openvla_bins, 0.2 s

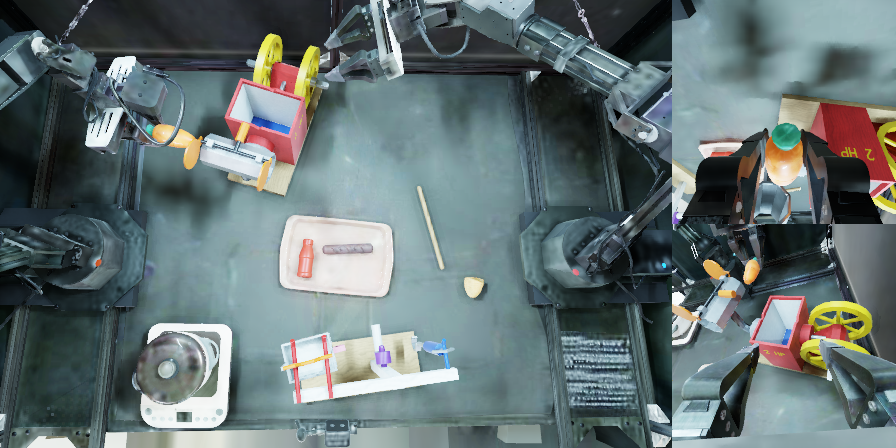R -7 -270 692, -92 22 33, -4 -88 46, 62. L -305 -154 721, 37 30 88, 17 -95 25, 24. Camera 850, 4 -22 -97

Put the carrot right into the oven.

128 128 128 128 128 128 255 129 131 125 128 132 140 0
